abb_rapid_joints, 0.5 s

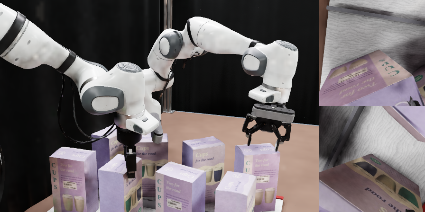R joints 25 -17 32 -144 28 133 8, 217 -124 222, -10 19 -98, 49 -84 -21, 81. L joints -34 38 -1 -65 -4 98 47, 583 118 256, -14 -2 -99, -97 -17 14, 81. Camera 725 -1132 771, -36 89 -29, 93 38 0
T_ROB_R: MoveAbsJ [24.7,-16.7,31.9,-144.4,27.7,132.6,7.7], vmax, fine, tool0;
T_ROB_R: g_MoveTo 81.2;
T_ROB_L: MoveAbsJ [-33.6,37.5,-1.2,-65.3,-4.2,97.5,46.9], vmax, fine, tool0;
T_ROB_L: g_MoveTo 80.7;

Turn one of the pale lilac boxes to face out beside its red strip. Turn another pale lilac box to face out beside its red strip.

T_ROB_R: MoveAbsJ [23.5,-21.4,33.4,-149.4,30.7,135.7,21.2], vmax, fine, tool0;
T_ROB_L: MoveAbsJ [-37.7,35.7,2.1,-68.6,-1.1,100.5,27.5], vmax, fine, tool0;
T_ROB_L: g_MoveTo 80.5;
